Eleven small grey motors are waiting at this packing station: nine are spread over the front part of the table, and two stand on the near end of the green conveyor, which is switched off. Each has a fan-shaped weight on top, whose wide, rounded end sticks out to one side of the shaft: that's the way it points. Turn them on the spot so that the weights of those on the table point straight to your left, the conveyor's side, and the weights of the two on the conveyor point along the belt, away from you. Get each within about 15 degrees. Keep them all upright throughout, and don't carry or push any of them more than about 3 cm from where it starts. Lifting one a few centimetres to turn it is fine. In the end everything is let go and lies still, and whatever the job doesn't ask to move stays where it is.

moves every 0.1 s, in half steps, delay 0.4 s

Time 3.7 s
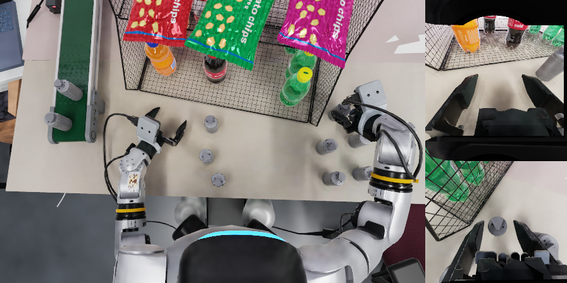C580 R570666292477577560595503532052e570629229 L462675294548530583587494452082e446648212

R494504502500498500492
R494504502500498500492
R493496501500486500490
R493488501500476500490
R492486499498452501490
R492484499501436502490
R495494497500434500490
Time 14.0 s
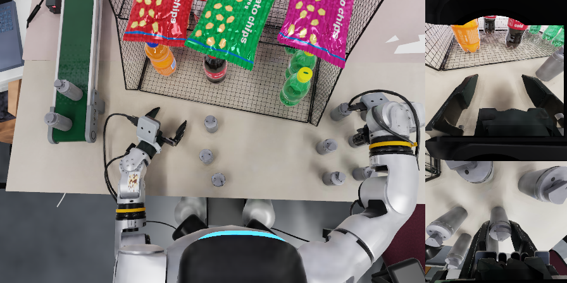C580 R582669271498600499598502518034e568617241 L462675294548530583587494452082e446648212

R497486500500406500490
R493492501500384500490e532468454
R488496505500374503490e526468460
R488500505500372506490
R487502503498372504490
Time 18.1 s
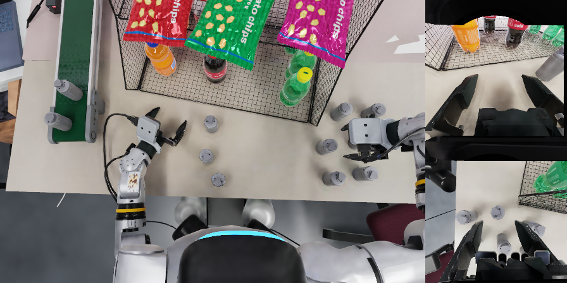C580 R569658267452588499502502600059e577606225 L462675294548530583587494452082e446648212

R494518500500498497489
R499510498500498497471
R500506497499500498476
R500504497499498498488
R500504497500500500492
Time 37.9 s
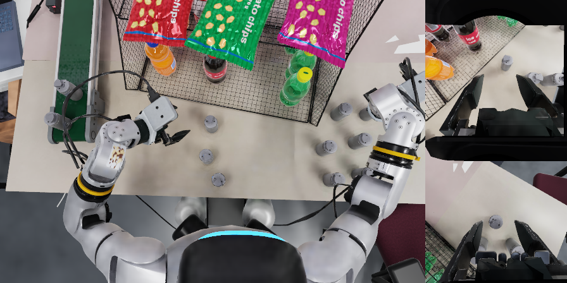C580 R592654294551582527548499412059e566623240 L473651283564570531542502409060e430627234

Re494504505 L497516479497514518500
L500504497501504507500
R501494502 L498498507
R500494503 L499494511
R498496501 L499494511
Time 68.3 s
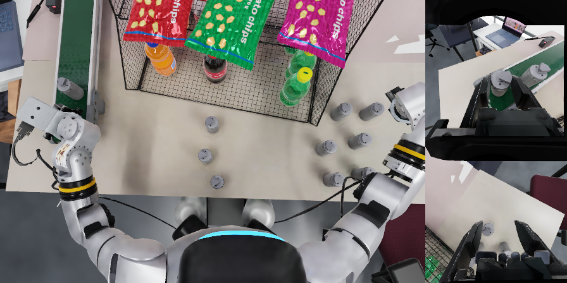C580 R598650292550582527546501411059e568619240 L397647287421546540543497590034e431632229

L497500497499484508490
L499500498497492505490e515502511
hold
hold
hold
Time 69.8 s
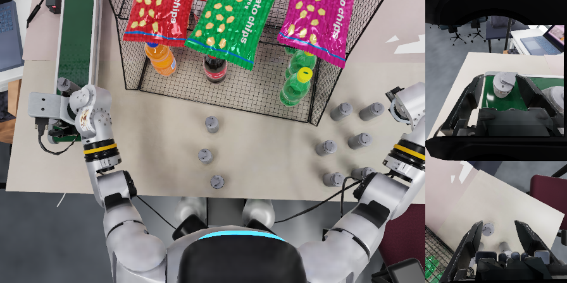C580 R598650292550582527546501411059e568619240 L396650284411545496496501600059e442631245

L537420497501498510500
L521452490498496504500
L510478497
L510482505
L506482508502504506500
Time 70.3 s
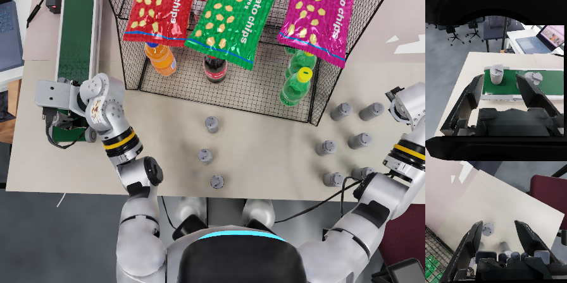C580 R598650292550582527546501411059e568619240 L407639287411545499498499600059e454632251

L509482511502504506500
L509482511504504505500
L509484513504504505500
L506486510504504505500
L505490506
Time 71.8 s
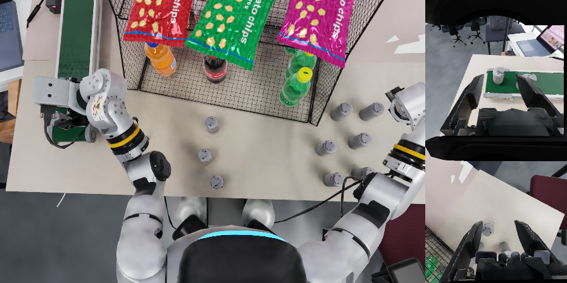C580 R598650292550582527546501411059e568619240 L409635286410544498497500600059e458630254

hold
hold
hold
hold
hold
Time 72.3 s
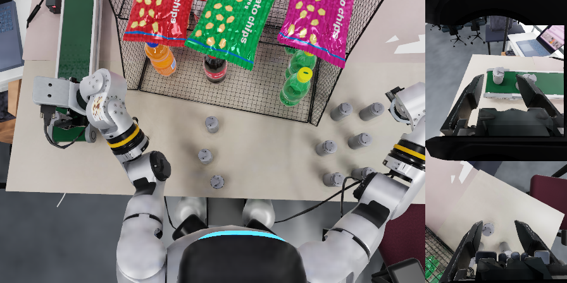C580 R598650292550582527546501411059e568619240 L409635286410544498497500600059e458630254

done
